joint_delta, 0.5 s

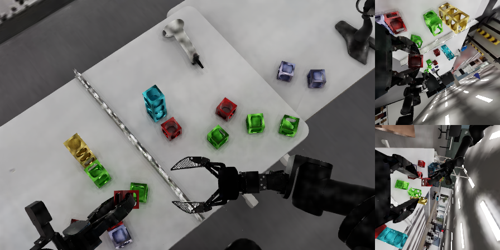R joints 11 -39 31 -82 -12 -43 17, 354 -105 161, 62 78 -5, 77 -59 23, 74. L joints -29 43 -49 -90 78 39 -27, 402 7 160, 12 -92 -37, -51 -38 77, 44. Camera 153 16 1167, 28 -23 -93, -64 -77 0

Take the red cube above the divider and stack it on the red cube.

R499503503504510485501500 L525453510528503495471456
